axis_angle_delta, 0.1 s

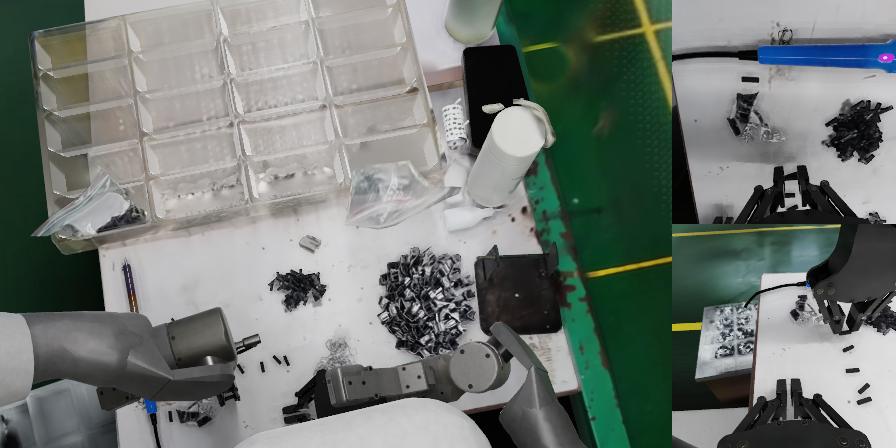R 183 61 21, -1 92 -39, 100 0 -1, 5. L 250 134 26, 0 1 -100, 99 12 0, 13. Camera 105 17 1117, 28 -5 -96, -19 -98 0

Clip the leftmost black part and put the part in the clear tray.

right position: 1.7 0.8 1.1; rotation: 0.82 -0.58 -0.01 1.0; gripper: 0.0
left position: -2.3 -1.7 0.7; rotation: -0.11 0.03 -0.99 4.0; gripper: 0.0
